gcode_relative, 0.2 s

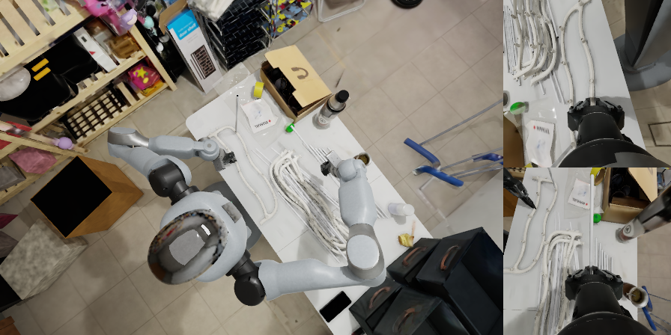R 538 -100 177, 8 23 -97, 100 2 8, 9. L 230 209 16, 26 -25 -93, -91 26 -33, 14. Camera 166 -11 1401, 8 10 -99, 77 -64 0

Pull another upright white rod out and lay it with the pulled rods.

T1 G91 G1 X11.4 Y-15.5 Z-23.1 A-4.8 B-1.3 C-0.9 S0.0
T2 G91 G1 X0.0 Y0.0 Z0.0 A0.0 B0.0 C0.0 S0.0
